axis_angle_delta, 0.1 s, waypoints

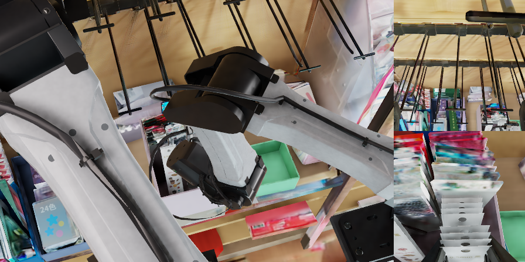R 313 18 245, 73 -5 -68, -3 -100 4, 33. L 278 242 825, 84 2 -54, 2 -100 1, 98. Camera -146 162 1227, 46 -13 -88, -27 -96 0

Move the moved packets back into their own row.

right position: 0.3 5.0 3.4; rotation: 0.83 0.49 0.27 1.6; gripper: 2.6
left position: 0.0 0.0 0.0; rotation: 0.22 -0.92 -0.32 0.1; gripper: 9.8
